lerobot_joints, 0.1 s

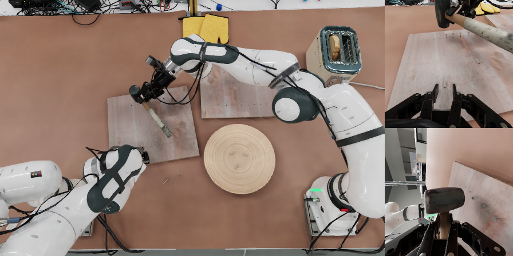R joints 34 70 29 -54 43 123 -17, 381 235 112, -53 71 -46, 26 -37 -89, 25. L joints 11 -42 -99 -169 69 176 -158, 183 259 38, 70 -4 -71, -5 -100 0, 35. Camera -97 -4 1034, 36 3 -93, -1 -100 -3
{"right_j1.pos": 34.4, "right_j2.pos": 70.3, "right_j3.pos": 28.9, "right_j4.pos": -54.4, "right_j5.pos": 43.1, "right_j6.pos": 122.9, "right_j7.pos": -17.0, "right_grip.pos": 28, "left_j1.pos": 10.8, "left_j2.pos": -41.8, "left_j3.pos": -98.9, "left_j4.pos": -169.4, "left_j5.pos": 69.0, "left_j6.pos": 175.8, "left_j7.pos": -157.7, "left_grip.pos": 40}

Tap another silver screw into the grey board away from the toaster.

{"right_j1.pos": 34.1, "right_j2.pos": 69.6, "right_j3.pos": 29.0, "right_j4.pos": -55.7, "right_j5.pos": 43.3, "right_j6.pos": 123.2, "right_j7.pos": -17.3, "right_grip.pos": 0, "left_j1.pos": 11.6, "left_j2.pos": -44.0, "left_j3.pos": -99.2, "left_j4.pos": -169.2, "left_j5.pos": 67.8, "left_j6.pos": 176.0, "left_j7.pos": -156.5, "left_grip.pos": 39}
